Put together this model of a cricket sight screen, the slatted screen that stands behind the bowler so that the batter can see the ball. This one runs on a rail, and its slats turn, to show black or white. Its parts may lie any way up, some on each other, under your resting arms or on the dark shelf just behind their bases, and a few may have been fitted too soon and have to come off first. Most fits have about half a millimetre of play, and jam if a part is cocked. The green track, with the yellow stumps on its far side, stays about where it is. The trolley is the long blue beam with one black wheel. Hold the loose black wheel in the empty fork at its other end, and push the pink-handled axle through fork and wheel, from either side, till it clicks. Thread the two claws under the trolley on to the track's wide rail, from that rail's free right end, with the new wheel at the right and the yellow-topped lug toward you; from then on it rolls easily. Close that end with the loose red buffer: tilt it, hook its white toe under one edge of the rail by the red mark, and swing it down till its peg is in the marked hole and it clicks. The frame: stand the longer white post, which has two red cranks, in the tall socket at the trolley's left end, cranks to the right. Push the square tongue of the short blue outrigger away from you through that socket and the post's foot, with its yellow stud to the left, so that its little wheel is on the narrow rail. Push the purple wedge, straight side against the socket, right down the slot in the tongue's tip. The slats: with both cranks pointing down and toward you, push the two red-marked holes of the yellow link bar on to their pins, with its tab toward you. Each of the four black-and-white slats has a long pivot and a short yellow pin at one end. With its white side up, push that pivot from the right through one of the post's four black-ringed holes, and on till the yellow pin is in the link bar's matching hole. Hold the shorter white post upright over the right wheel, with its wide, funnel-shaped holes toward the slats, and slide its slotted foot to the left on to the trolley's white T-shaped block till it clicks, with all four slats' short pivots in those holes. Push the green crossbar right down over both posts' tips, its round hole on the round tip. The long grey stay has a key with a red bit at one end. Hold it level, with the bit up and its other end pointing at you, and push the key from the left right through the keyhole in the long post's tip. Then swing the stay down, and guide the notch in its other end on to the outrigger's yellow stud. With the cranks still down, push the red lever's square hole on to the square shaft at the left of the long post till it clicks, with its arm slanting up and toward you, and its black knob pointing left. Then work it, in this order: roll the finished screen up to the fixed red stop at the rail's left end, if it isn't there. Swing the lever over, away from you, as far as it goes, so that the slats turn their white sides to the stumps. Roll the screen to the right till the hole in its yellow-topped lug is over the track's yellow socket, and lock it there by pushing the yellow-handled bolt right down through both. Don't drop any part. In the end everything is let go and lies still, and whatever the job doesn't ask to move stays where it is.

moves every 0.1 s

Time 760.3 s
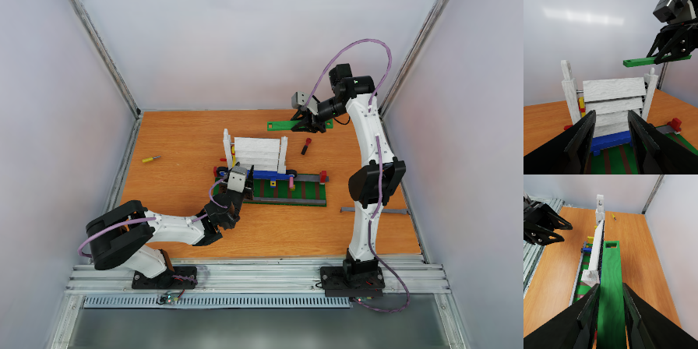C559 R525663396423563508501488599028 L489679367526495596596502474043

R469448464502502507490
R468449463501502507490
R469451465500503507490
R466457468499503508490
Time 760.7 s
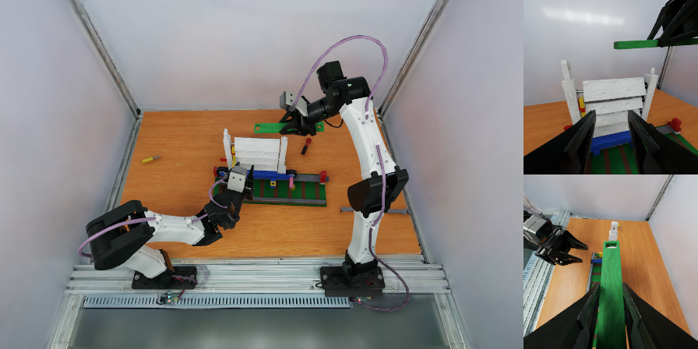C559 R515655385422562506502492600028 L489679367526495596596502474043

R464462470498503508490
R462464470499503509490
R461474480499502508490
R460485489499501508490
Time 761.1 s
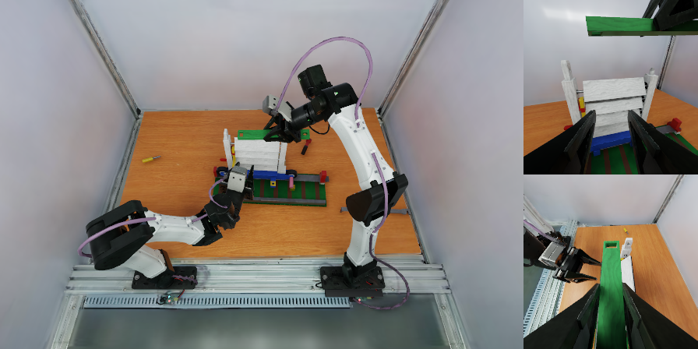C559 R503653377421561502503500600028 L489679367526495596596502474043

R464490497500501508490
R470500507499501506490
R475505513500500505490
R482500515502500505490
